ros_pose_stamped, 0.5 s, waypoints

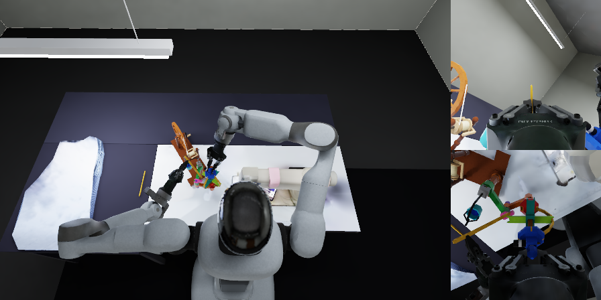R 339 123 350, -37 30 -88, -57 -82 -3, 19. L 409 248 300, 85 -51 13, -47 -63 62, 3. Camera -170 42 1427, 50 1 -87, 1 -100 0
right_pose: {position: {x: 0.3394, y: 0.1229, z: 0.3501}, orientation: {x: -0.925, y: 0.288, z: 0.230, w: 0.090}}
right_gripper: {position: 0.0189}
left_pose: {position: {x: 0.4089, y: 0.2480, z: 0.3000}, orientation: {x: 0.659, y: 0.046, z: 0.617, w: 0.428}}
left_gripper: {position: 0.0032}

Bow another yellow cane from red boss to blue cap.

right_pose: {position: {x: 0.3389, y: 0.1233, z: 0.3502}, orientation: {x: -0.925, y: 0.288, z: 0.232, w: 0.091}}
right_gripper: {position: 0.0000}
left_pose: {position: {x: 0.4093, y: 0.2258, z: 0.2992}, orientation: {x: 0.653, y: 0.049, z: 0.614, w: 0.440}}
left_gripper: {position: 0.0000}
